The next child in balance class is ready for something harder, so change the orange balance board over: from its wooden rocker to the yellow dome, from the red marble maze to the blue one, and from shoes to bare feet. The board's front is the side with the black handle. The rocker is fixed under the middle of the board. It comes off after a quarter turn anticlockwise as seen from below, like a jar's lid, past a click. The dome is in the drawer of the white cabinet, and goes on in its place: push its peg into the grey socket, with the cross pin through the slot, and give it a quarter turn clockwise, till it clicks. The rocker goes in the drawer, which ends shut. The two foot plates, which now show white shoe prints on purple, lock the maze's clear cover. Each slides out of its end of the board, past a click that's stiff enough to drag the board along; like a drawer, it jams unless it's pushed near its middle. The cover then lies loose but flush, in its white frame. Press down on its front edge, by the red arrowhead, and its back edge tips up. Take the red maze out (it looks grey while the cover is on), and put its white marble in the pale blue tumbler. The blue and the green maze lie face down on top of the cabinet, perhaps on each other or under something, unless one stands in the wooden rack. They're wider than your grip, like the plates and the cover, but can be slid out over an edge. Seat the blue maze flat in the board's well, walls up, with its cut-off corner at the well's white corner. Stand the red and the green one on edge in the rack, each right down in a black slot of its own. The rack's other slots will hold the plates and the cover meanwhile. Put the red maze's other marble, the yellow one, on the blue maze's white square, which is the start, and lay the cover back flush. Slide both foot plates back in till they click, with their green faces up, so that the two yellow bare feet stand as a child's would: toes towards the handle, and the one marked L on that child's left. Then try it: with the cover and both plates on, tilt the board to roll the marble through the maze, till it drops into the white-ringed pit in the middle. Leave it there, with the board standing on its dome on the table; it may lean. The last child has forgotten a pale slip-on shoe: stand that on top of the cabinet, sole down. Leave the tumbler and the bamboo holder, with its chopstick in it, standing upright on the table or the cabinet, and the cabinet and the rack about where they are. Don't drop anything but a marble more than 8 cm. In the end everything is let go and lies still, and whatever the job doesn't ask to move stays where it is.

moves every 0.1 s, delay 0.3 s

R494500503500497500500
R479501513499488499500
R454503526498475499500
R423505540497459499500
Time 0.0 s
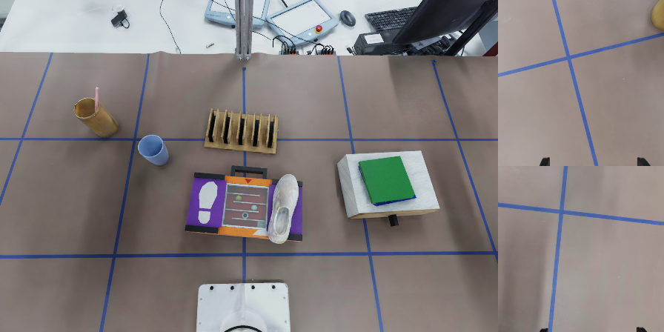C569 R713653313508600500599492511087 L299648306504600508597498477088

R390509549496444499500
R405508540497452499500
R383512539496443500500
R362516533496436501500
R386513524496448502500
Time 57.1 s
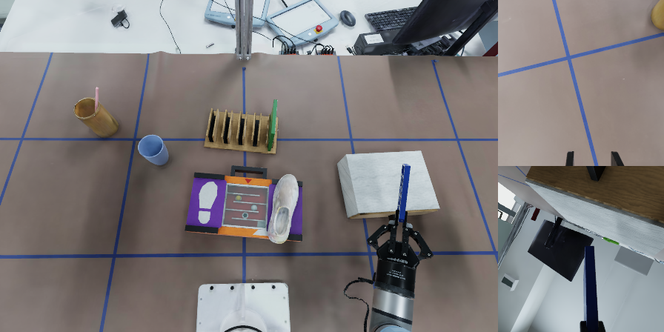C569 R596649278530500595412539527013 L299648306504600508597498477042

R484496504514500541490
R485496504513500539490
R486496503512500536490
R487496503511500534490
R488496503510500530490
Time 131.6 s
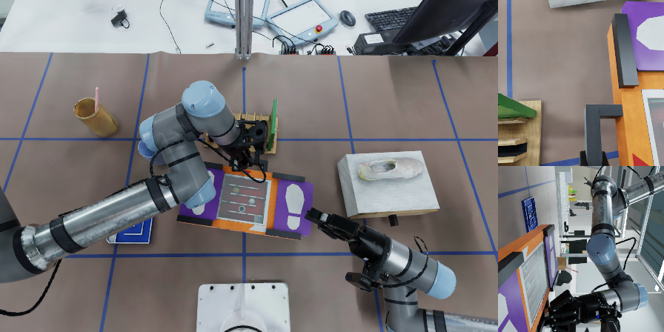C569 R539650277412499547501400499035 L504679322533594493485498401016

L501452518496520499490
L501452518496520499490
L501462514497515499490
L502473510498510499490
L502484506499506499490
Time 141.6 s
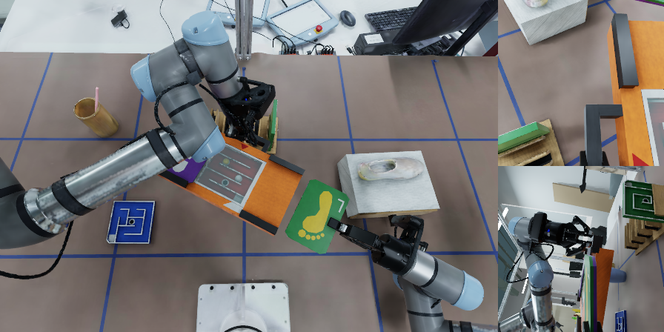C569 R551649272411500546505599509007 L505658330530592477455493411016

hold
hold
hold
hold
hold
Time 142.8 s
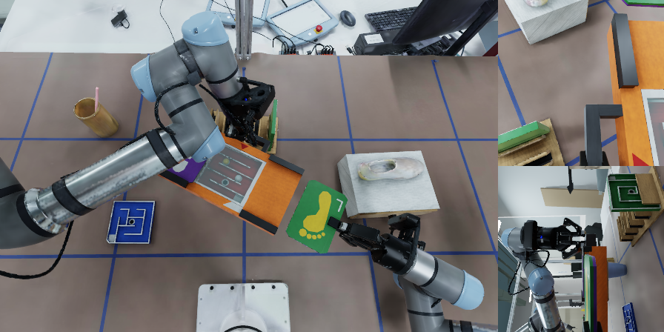C569 R551649273411500546499600498007 L505658330530593477455493411016

L498524496500496500490
L496525494500494500490
L495525493500492500490
L496520493500493500490
L495520492500492500490
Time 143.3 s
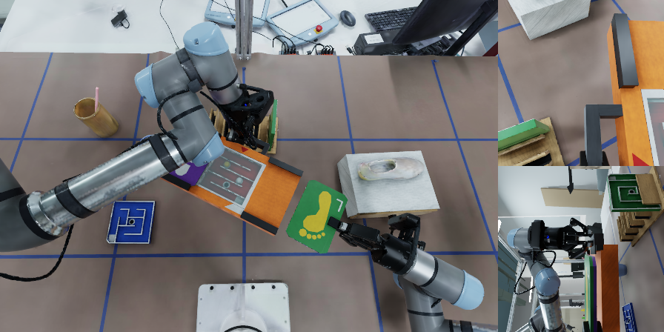C569 R551649273411500546499600498007 L505663330531593478456494411016

L495519491500490500490
L495516491500492500490
L495516490500490500490
L494517490500489500490
L495515491500491500490
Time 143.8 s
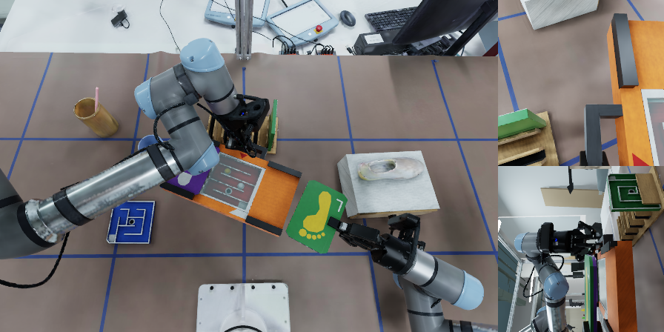C569 R551649272411500546499600498007 L504669329532593481463494407016

L495516490500490500490
L494518490500489500490
L495515491500491500490
L494516490501489500490
L494517489501489500490
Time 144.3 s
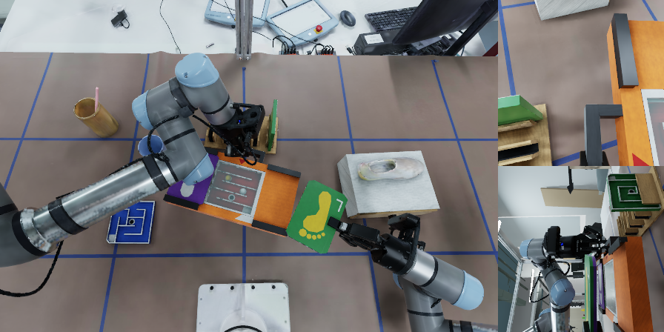C569 R551649272411500546499600498007 L502674326534593485474494404016

L495515491501490500490
L495516490500490500490
L494517490500489500490
L495515491500491499490
L495516490500490499490
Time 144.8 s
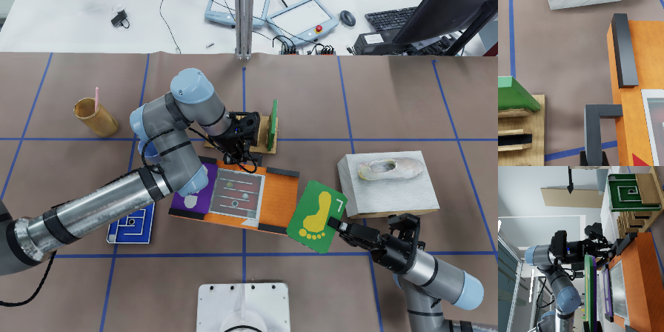C569 R551649272411500546499600498007 L500679324535593490485495401016

L494517490501489499490
L495514491501491500490
L495516491501491500490
L496517491500492500490
L497517492500493500490
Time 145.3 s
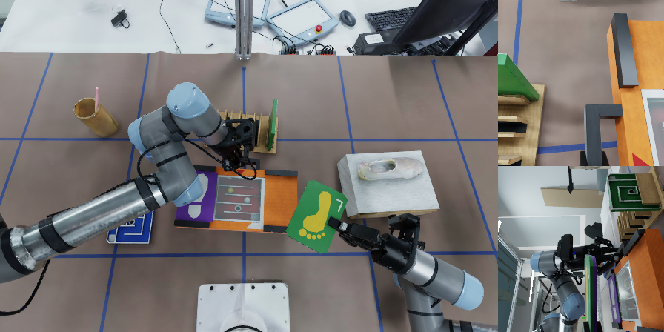C569 R551649272411500546499600498007 L498683322537593494495495400016

L497518493500494500490
L498518495500496500490
L498518496
L499518497
L499518498
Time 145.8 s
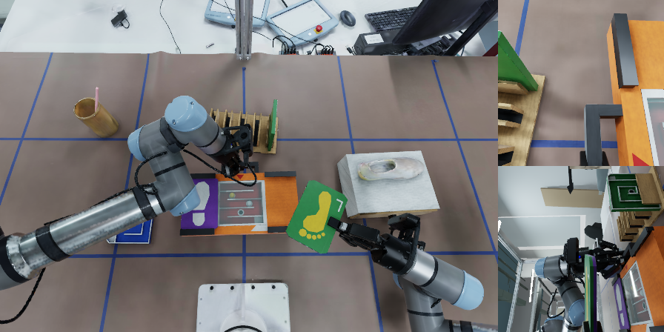C569 R551649272411500546499600498007 L497688320537593498504496400016

L499514498
L500510498
L501506498500500500514
L501503498500500500512
L501502498500500500512
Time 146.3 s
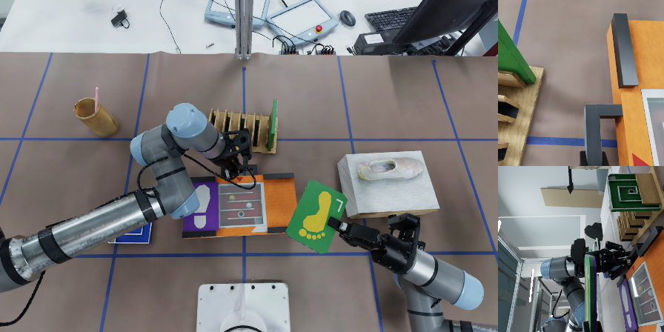C569 R551649272411500546499600498007 L497693320537593498505496400016

L501501498500500500512
L501500498500500500510
L500501499
hold
hold
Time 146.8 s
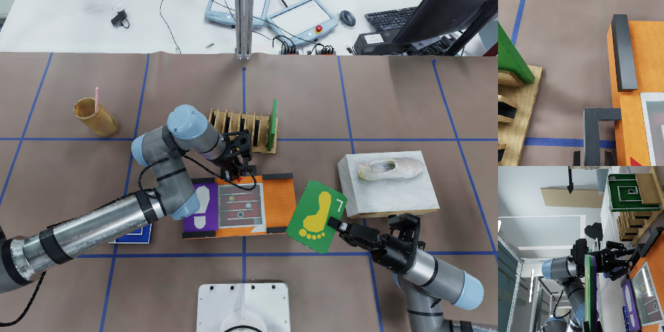C569 R551649272411500546499600498007 L497694319537593498505496400028

hold
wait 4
L493483501
L486465501
L479449502
L474439503
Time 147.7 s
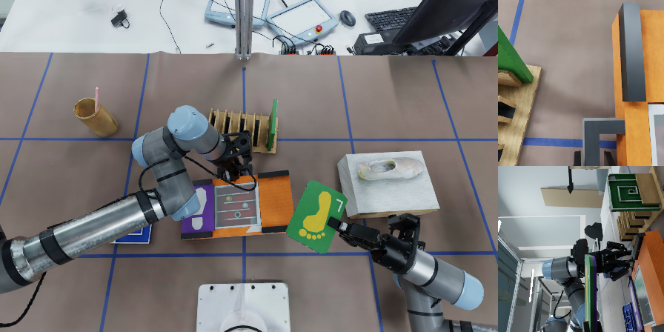C569 R551649272411500546499600498007 L497694319537593498506496400028

L472433503
L471431503
L478446502
L485463501
L491479501
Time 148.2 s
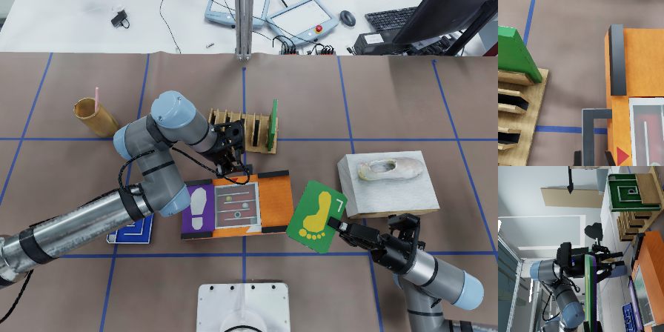C569 R551649272411500546499600498007 L491680319537593498505496400028

L495489501
L497495501
L498498501
hold
hold
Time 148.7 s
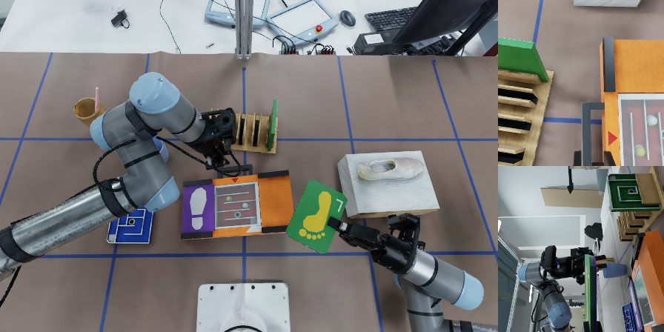C569 R551649272411500546499600498007 L487669320537593498505496400028

hold
L501502500
L501502500
L501502500
hold
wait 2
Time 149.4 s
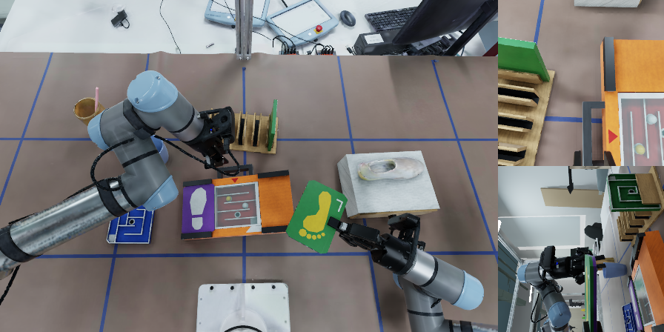C569 R551649272411500546499600498007 L486668320537593498506496400028

hold
hold
L500507479500500502500
L497519436501499507500
L490525394503498512500
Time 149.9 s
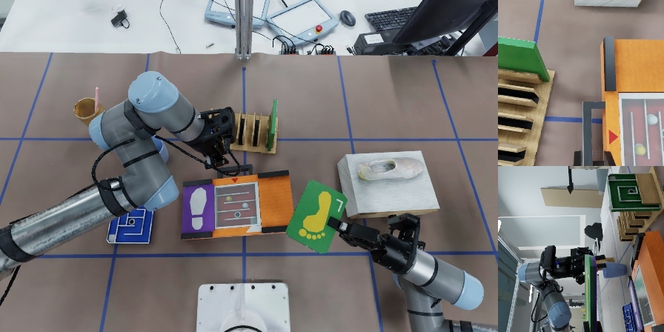C569 R551649272411500546499600498007 L487668320537593498506496400028

L485524384504498513500
L486517407504499510500
L488509439503500507500
L492504467502500504500
L495501484
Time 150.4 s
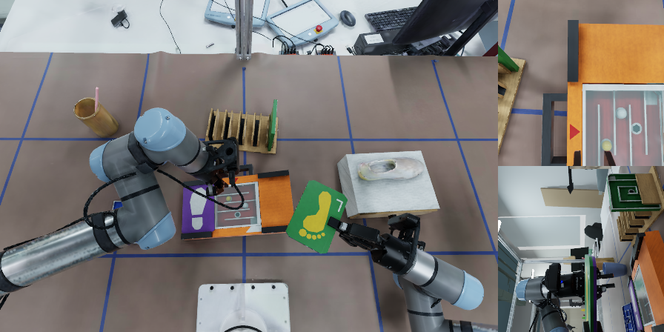C569 R551649272411500546499600498007 L486674300530595500507498400028

L497500493
L498500497
hold
hold
hold
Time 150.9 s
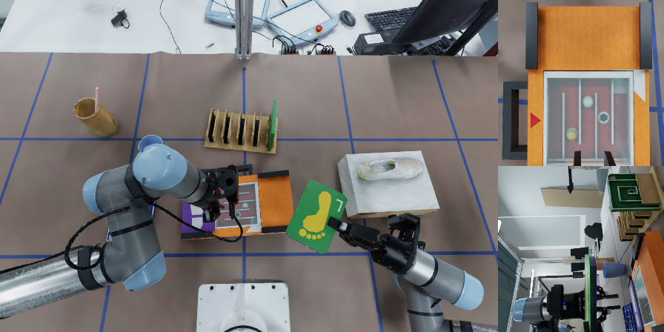C569 R551649272411500546499600498007 L484675288525597502507500400028

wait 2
L499501502500500498500
L497504502500500495500
L492508503501500490500
L486511502501499485500
L482511501501499482500
L479509500501499482500
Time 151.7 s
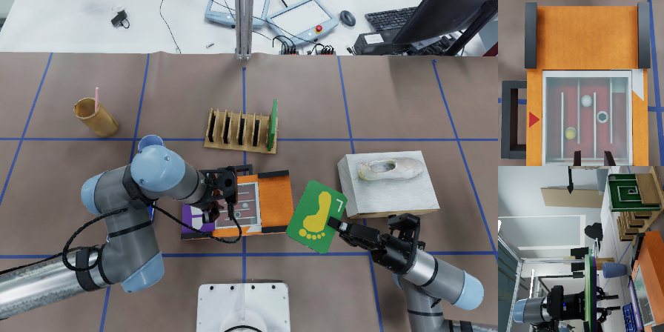C569 R551649272411500546499600498007 L484675288526597502507500400028

L481506499501500485500
L485504499501500490500
L490502499501500494500
L494501500500500497500
L497501500
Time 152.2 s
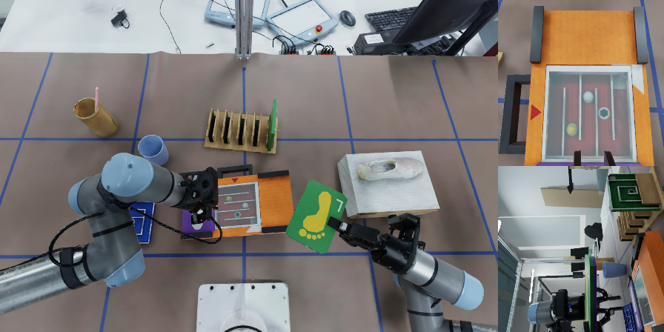C569 R551649272411500546499600498007 L479678288542591504508500400028

hold
hold
hold
hold
hold
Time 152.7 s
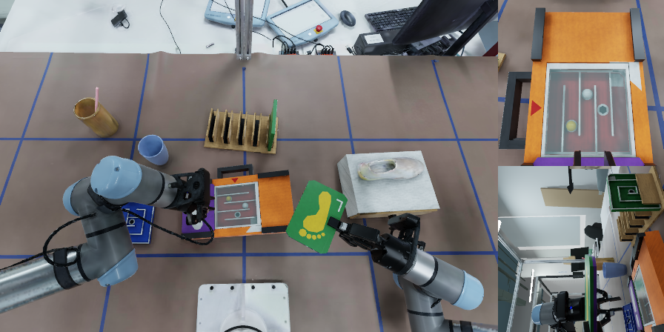C569 R551649272411500546499600498007 L477679288546589504508500400028

hold
R498501500
R494501501501500498492
R487502503503499496492
R478504506504499493492
R469505509506498491492
R461506512507497488492
R454508516508496485492
R448509521508496483492
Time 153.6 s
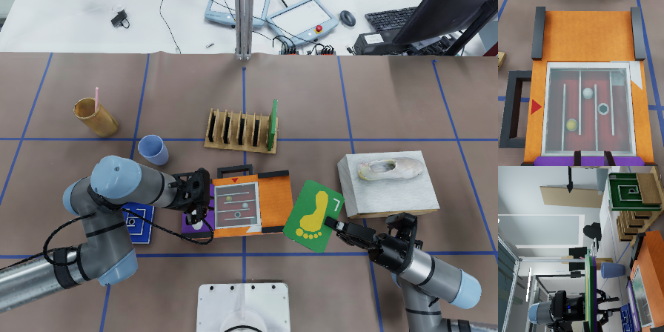C569 R548650273411502546502600500007 L477679288545589504508500400028

R444510525509495481492
R442511530509495479492
R441511535509495477492
R441511541508495475492
R443510546507495473492
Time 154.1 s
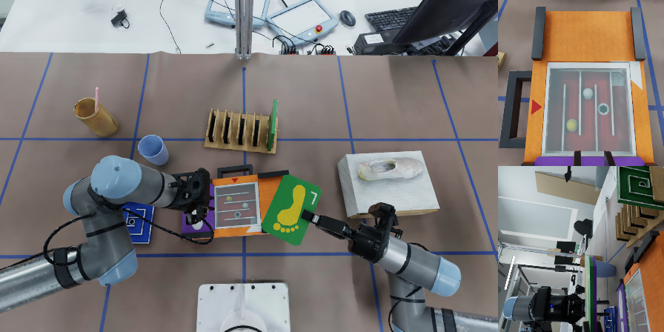C569 R536652277411511543515599507007 L477679288545589504508500400028

R447509550506495472492
R452507554505496471492
R459504556504496471492
R465500558503496471492
R473496559501497471492
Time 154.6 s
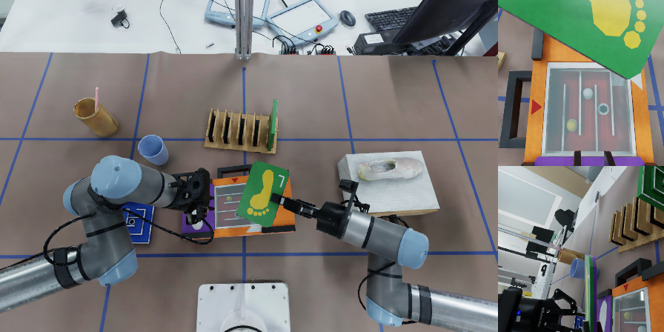C569 R517656290414532540542589518007 L477679288545589504508500400028

R480492559499498472492
R487487558498498473492
R494483556496499474492
R500479553495500475492
R506475548494501476492
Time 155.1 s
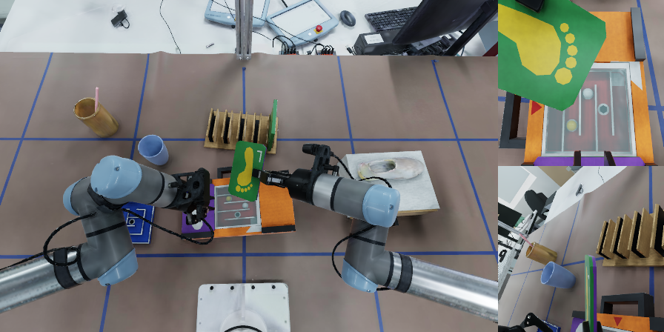C569 R507657305425553539563574523007 L477679288546589504508500400028

R510472544493501478492
R514469539492502480492
R517467534492502482492
R518467529492503484492
R518467524492503486492
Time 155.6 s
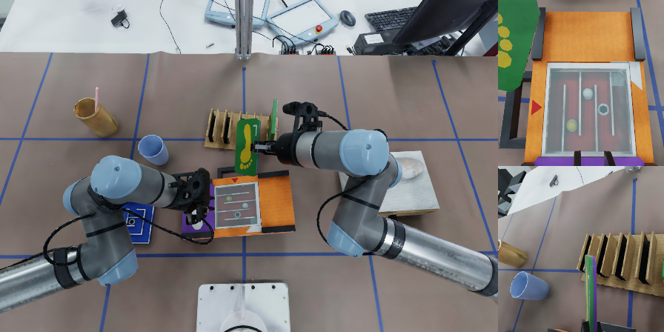C569 R506651323443574535582554520007 L477679288546589504508500400028

R518469519492503488492
R516471515493503490492
R514475512494502492492
R511479508495502494492
R508484506496501496492
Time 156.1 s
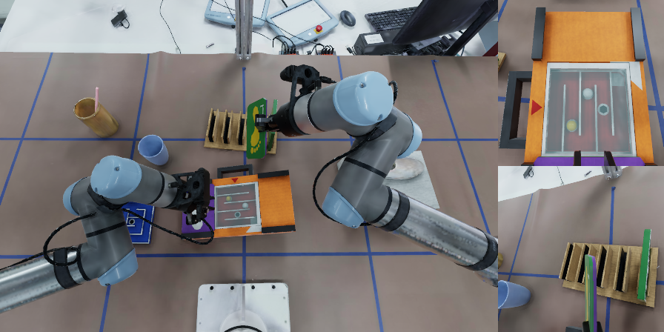C569 R511643331456585531590541514007 L477679288546589504508500400028

R505489503498501497492
R503493502
R501496501
R500497500
R500498500
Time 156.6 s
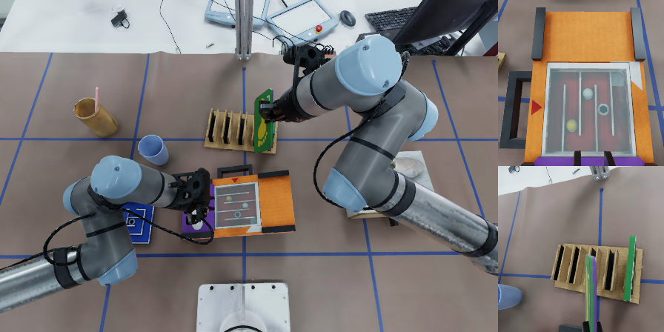C569 R515637334463589526593535510007 L477679288546589504508500400028

hold
hold
R498502502
R492508508499500499492
R484517515497501497492
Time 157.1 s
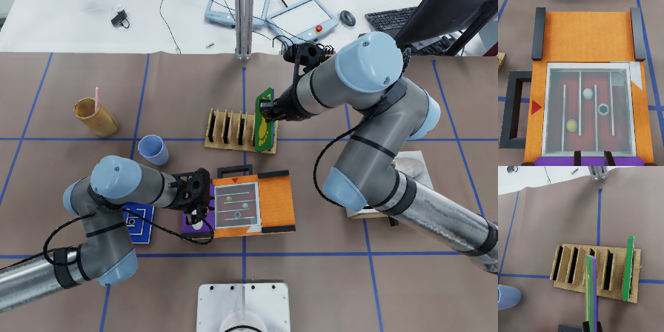C569 R515636334464590526593534509007 L477679288546589504508500400028

R474528525495502495492
R464537533494503493492
R456545539492504491492
R448550543491504490492
R442552543490504488492
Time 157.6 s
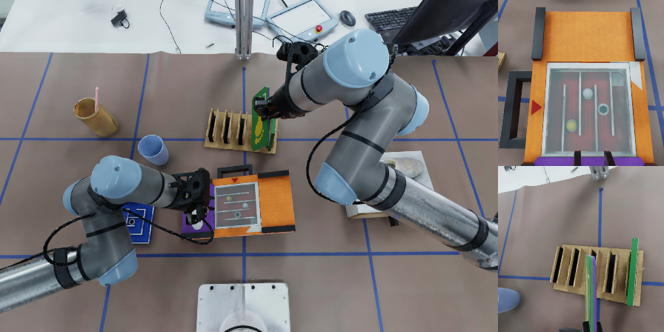C569 R512639337466591525594533508007 L477679288546589504508500400028

R439551542489505488492
R438547539488505487492
R440542534488506487492
R443536528488506487492
R448529522488505487492
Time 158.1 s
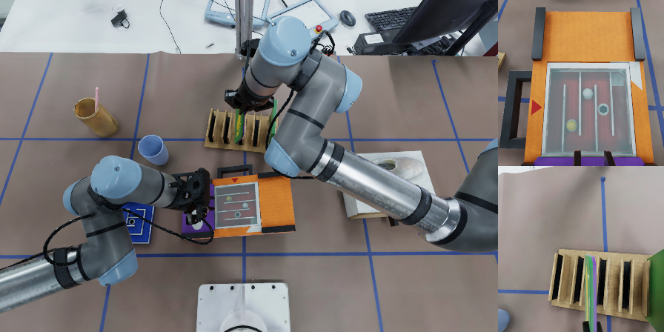C569 R496652350477596518597523502007 L477679288546589504508500400028

R453522516489505488492
R460516510490504489492
R467511505491504490492
R474508501493503492492
R482505499495503494492
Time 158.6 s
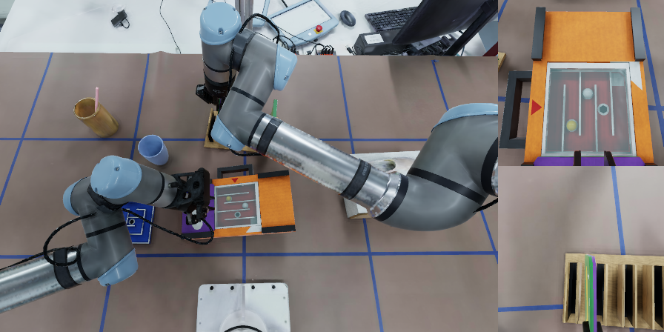C569 R479662359491599508599509494007 L477679288546589504508500400028

R488504498497502496492
R493503498498501498492
R496503498
R498503498
R499503498
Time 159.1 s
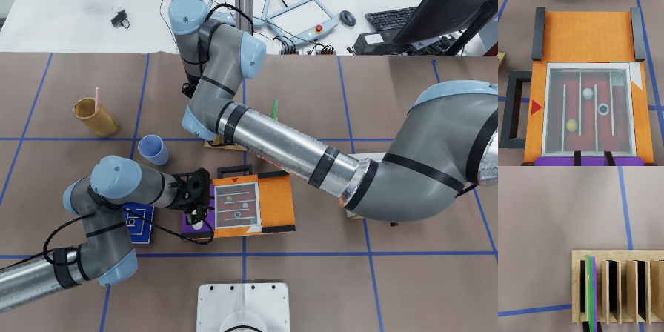C569 R472664360499600502600501490007 L477679288546589504508500400028

R499502498
R499502498
hold
hold
hold
